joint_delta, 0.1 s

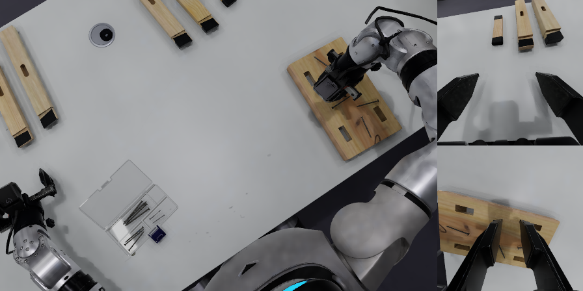R joints -55 -91 92 28 28 -34 62, 208 -315 65, -3 28 -96, 99 11 0, 25. L joints -25 27 7 28 -5 30 -20, 415 278 32, 84 -1 -53, -8 -99 -10, 85. Camera 142 -9 773, 14 -10 -98, -58 -81 0

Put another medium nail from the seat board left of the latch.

R524493508553510452504501
